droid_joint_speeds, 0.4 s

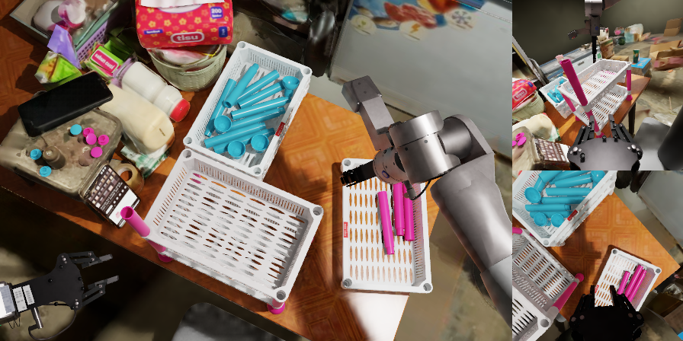R joints 90 19 -100 -68 103 68 -5, 509 -23 182, 9 22 -97, 71 -70 -9, 29. L joints -34 121 118 -126 -13 -60 18, 174 281 228, 71 -65 -25, -70 -69 -18, 28. Camera 172 17 1018, 30 14 -94, 43 -90 0

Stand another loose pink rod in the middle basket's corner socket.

[0.07, -0.13, -0.40, 0.12, 0.79, -0.11, -0.79, 0.58, 0.00, 0.00, 0.00, 0.00, 0.00, 0.00, 0.00, 0.61]
